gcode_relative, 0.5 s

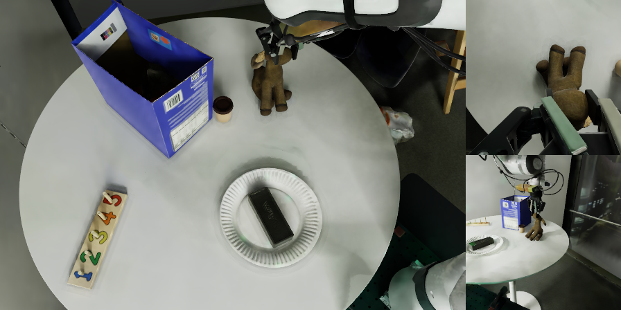R 566 -69 174, -2 0 -100, 34 94 -1, 40. Camera 213 383 798, 34 -29 -89, -64 -77 1

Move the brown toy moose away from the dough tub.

G91 G1 X0.5 Y-0.1 Z-0.1 A0.2 B0.1 C-0.1 S61.4
